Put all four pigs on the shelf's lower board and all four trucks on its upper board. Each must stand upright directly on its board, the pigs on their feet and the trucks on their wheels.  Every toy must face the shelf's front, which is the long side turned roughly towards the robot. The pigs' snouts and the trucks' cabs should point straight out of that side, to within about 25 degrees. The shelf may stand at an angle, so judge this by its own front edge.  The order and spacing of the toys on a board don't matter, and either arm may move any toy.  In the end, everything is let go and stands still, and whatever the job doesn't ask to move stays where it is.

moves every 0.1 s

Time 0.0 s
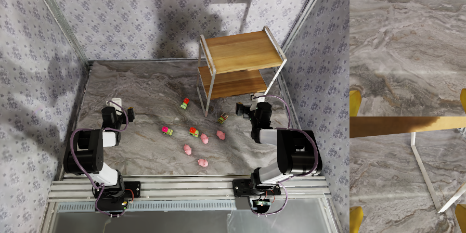C562 R586720384506544589600495496093 L423725382495549587600502505093

R492501491498495503465
R484502482496491505465
R475502471493486505481
R468498466492482503500
R471497470493483502500
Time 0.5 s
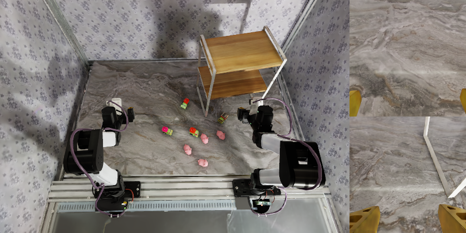C562 R582720378497549587600498504058 L423725382495549587600502505093

R469503467491482500500
R465510463489480499500
R467510464489481499500
R467509463489480498500
R466508461489480498500
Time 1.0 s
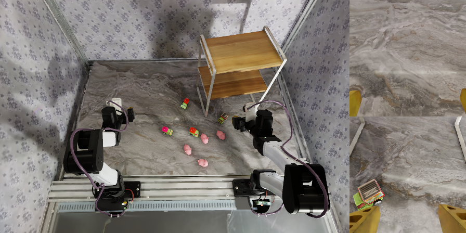C562 R571720366480557579597498526058 L423725382495549587600502505093

R468509463489481498500
R470509462490481498500
R473510464490483497500
R475508466491484497500
R478507470492486498500
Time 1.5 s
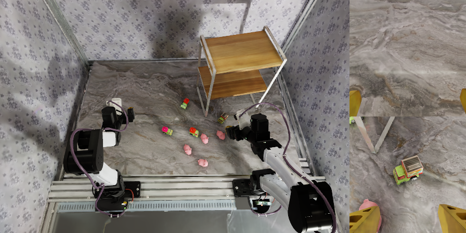C562 R562721355468564569590498544058 L423725382495549587600502505093

R483506475493489498500
R485504479494490498500
R487501483496491499500
R489498486497493499500
R489496489498493500500
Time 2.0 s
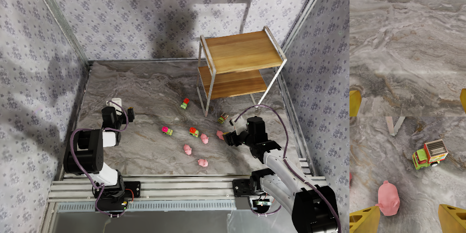C562 R557724348463571560585500553058 L423725382495549587600502505093

R489495490499493500500
R490494491500494500500
R490492492500494500500
R492492495501495501500
R495493497501497501500
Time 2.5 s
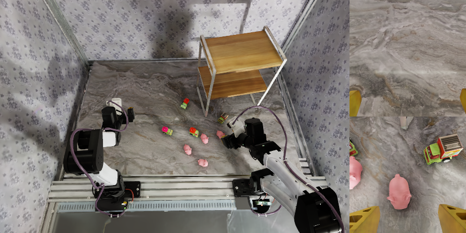C562 R556725345461573557582500557058 L423725382495549587600502505093

R495492499501497501500
R495491499502497501500
R495491500502498501500
R495491500502498501500
R496492501
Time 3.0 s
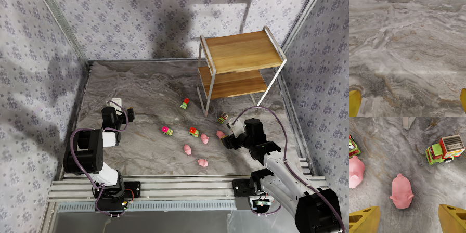C562 R555725344460573556582500558058 L423725382495549587600502505093

R497493502
R498493502
R498494502
R498496501
R499499500
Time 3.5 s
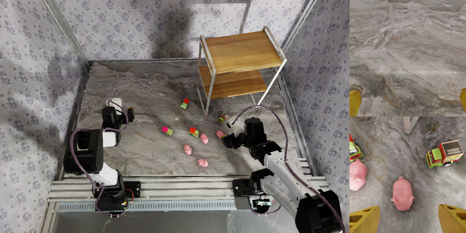C562 R554723345460572557581500558058 L423725382495549587600502505093

hold
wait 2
R494502506500497500500
R487504511500494500500
R484513513500492500500
R484519513502492501500
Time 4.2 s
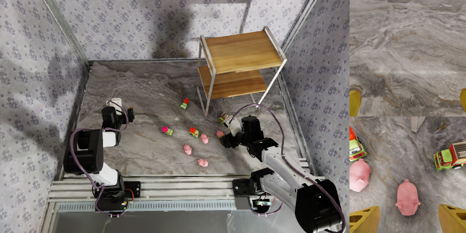C562 R552725346458574553579501562058 L423725382495549587600502505093

R488516512504494501500
R491514510506495502500
R494518505504497501500
R497522501502498500500
R498520499
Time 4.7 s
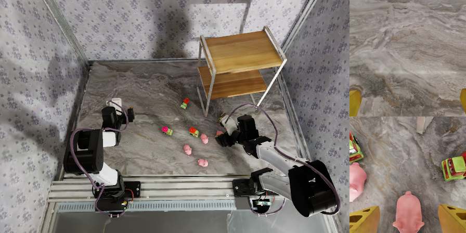C562 R549731349454573551575501566058 L423725382495549587600502505093

R499516499
R499515500502499500500
R499516500
R499518499
R499518498
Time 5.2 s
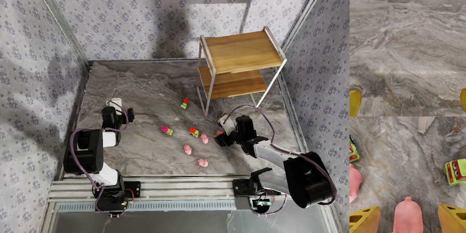C562 R547733351454572552575500566058 L423725382495549587600502505093

R500514497
R501512496
R502510495
R503511495
R504512494
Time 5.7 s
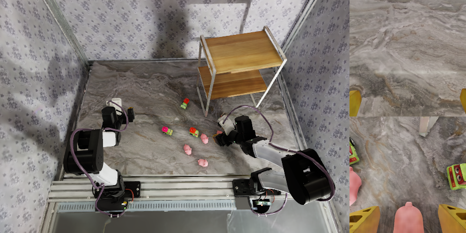C562 R547734352453571552574500567058 L423725382495549587600502505093

R504512493
R504511494
R502505498
R501501501
R501500502
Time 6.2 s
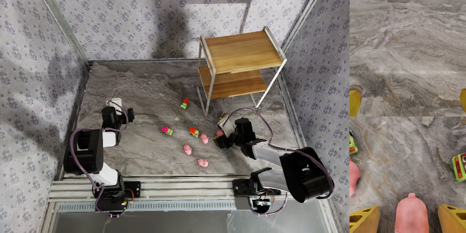C562 R547736350453572552574500567058 L423725382495549587600502505093

hold
R502501500
R502501499
R502501499
R501501499
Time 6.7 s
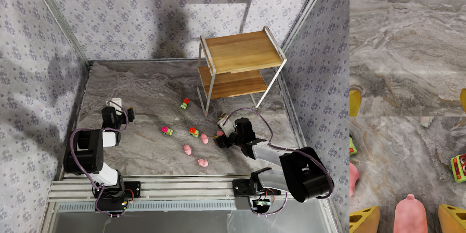C562 R547736350453571552574500567058 L423725382495549587600502505093

hold
hold
hold
hold
R500501499500500500460
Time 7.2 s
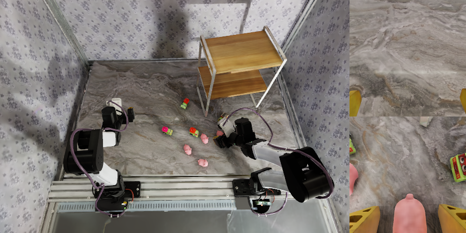C562 R547736350454572552575499567058 L423725382495549587600502505093

R500501499500500500460
R500500499500500500461
R500499500500500500479
R500499500500500501480
R500499500500500501480
R500499500500500501480
R500493500
R500487501
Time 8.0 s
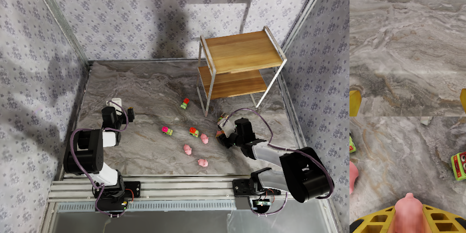C562 R548736350454572552575499567021 L423725382495549587600502505093

R502474502
R503463505501502501490
R511447515503507503490
R519438521504511504490
R531440526504517505490
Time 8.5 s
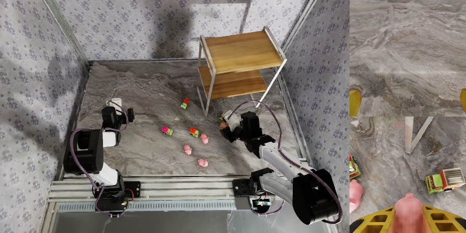C562 R551720354456566561579496561021 L423725382495549587600502505093

R535444527504520507490
R537448528505521507490
R538448531506522507490
R539444534509523507490
R541441537511524506490
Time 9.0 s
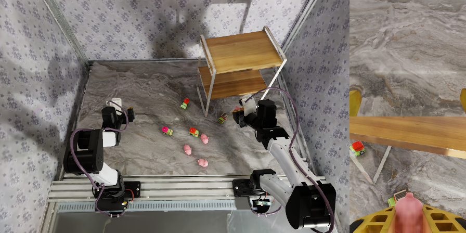C562 R565701366470557576592499538021 L423725382495549587600502505093

R539447534511523505490
R536452532510522504490
R526466523507516503490
R517474517506511502490
R511480512505507501490
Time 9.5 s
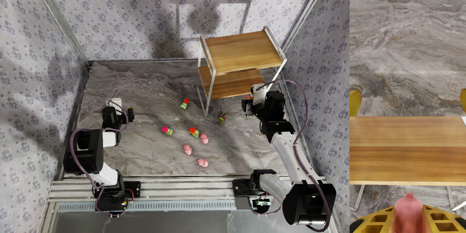C562 R573692372482552583598500521021 L423725382495549587600502505093

R509482511505505501490
R508482511505504501490
R507482511505503501490
R506484509505503500490
R504488506504502500490
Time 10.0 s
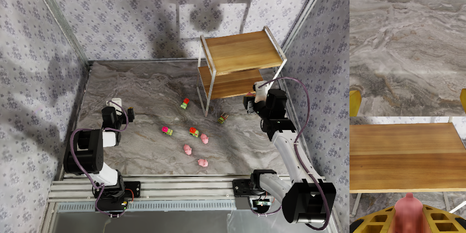C562 R575689374485550585598500518020 L423725382495549587600502505093

R502493504
R501496502
R500498501
hold
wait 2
R498501508501499500490
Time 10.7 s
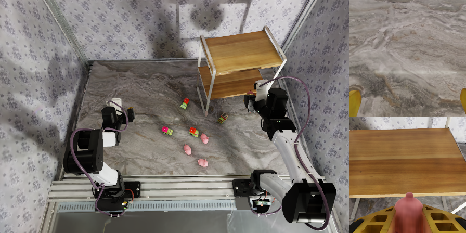C562 R575687375486548586599500517020 L423725382495549587600502505093

R496503516502499500490
R493506527504499501490
R490507532506499501490
R489506537507499501490
R486503536508498501490
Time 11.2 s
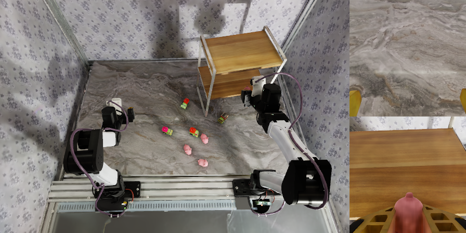C562 R574693386486547587599500516020 L423725382495549587600502505093

R487499531508498501490
R489495527508499501490
R490494523507499500490
R490495519505499500490
R491498515503499500490
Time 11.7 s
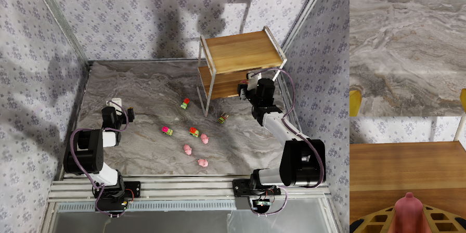C562 R573694395486542590599500516020 L423725382495549587600502505093

R492499510
R492501508
R491504507
R491506508
R491507508
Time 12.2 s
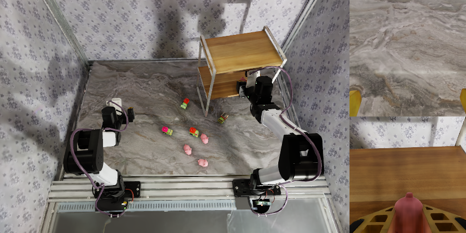C562 R572694399486541590599500515020 L423725382495549587600502505093

R492505507
R492503504
R492502502
R492503500
R492503500
R492504500
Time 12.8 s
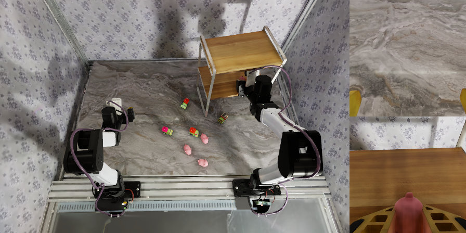C562 R572694401486540591599499515020 L423725382495549587600502505093

R492504500
R493503500
R496503499
R498502499
R499502499
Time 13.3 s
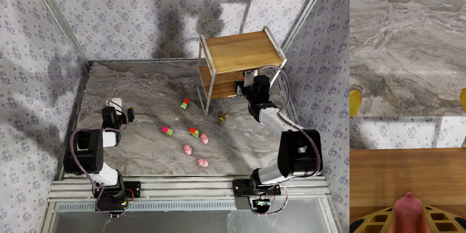C562 R570695401485540590599499517020 L423725382495549587600502505093

hold
R500502499
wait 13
R500502499499499500523
R500502499499499500523
R500501500500499500519
hold
hold
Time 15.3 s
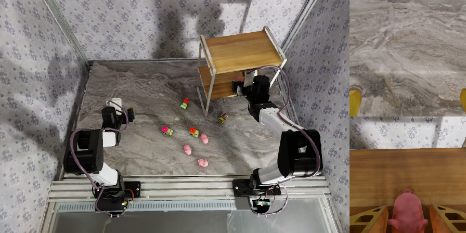C562 R570695401485540590599499517042 L423725382495549587600502505093

hold
R501500491
R502499483
R503496469499501500500
R503487459
R502483452499505500500
R500485451498509500500
